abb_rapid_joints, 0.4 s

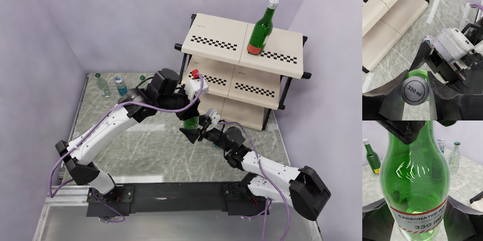R joints 42 58 22 44 -14 4, 233 -34 243, 55 83 13, 84 -55 -3, 62. L joints -52 90 105 -46 17 10, 229 -61 352, 28 -83 -49, -95 -32 0, 30. Camera -173 13 949, 51 -3 -86, -2 -100 2
T_ROB_R: MoveAbsJ [42.2,58.4,21.8,44.2,-14.2,4.0], vmax, fine, tool0;
T_ROB_R: g_MoveTo 61.7;
T_ROB_L: MoveAbsJ [-51.7,90.1,105.2,-46.0,17.2,9.6], vmax, fine, tool0;
T_ROB_L: g_MoveTo 29.7;

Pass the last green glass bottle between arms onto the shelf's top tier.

T_ROB_R: MoveAbsJ [42.4,57.5,25.2,44.3,-14.9,3.0], vmax, fine, tool0;
T_ROB_R: g_MoveTo 21.1;
T_ROB_L: MoveAbsJ [-51.8,90.2,107.9,-46.9,17.6,10.4], vmax, fine, tool0;
T_ROB_L: g_MoveTo 0.0;
